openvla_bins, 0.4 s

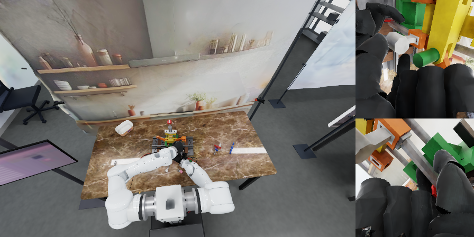R -26 243 1288, 4 -76 65, 100 4 -1, 19, tips 12 -129 205, 18 -157 188, -24 -127 100, -12 -128 91, 9 -120 81. L -15 242 1198, -24 33 91, 67 -63 40, 28, tips -25 125 203, -14 156 194, -28 125 101, -16 123 93, 2 118 87. Camera 1262, -2 -62 -79

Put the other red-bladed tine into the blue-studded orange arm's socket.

129 132 125 127 129 128 59 128 128 128 128 128 128 128 128 128 128 128 128 128 128 128 133 130 120 128 127 128 79 128 128 128 128 128 128 128 128 128 128 128 128 128 128 128
